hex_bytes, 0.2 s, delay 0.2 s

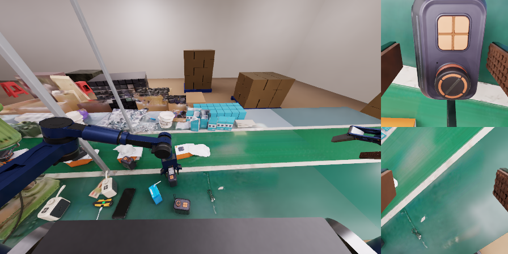R 510 267 233, 3 82 57, 78 34 -52, 75. L -120 673 357, 0 100 -1, -96 0 -29, 67. Base. Camera 760, 0 62 79, 100 0 0

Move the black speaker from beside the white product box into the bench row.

80080080080080080002180B8027AF8008008001AA800800800
